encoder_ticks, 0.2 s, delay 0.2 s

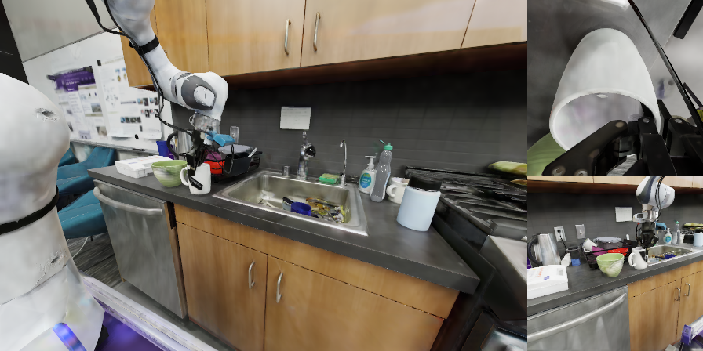R joints 6 -5 -2 -140 22 126 -116, 432 86 248, -14 28 -95, -96 -27 6, 9. Camera -47 -371 422, 90 32 -28, 35 -94 3
2111,1990,2026,454,2302,3483,727,9

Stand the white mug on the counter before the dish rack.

2114,2001,2025,455,2336,3501,696,0
